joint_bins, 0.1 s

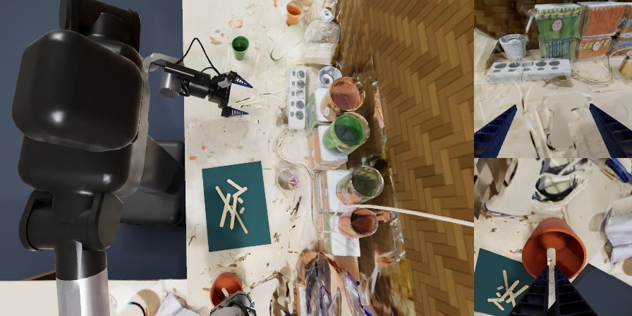R joints -14 -76 6 -99 -79 90 -22, 294 -439 145, 0 0 -100, -81 -58 0, 10. L joints 33 15 -11 -116 15 2 94, 334 228 84, 95 -12 -30, -12 -99 3, 103. Camera 309 -190 1102, -1 19 -98, 100 4 0

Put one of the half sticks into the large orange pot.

127 126 131 128 126 125 129 0 128 128 128 128 128 128 128 255
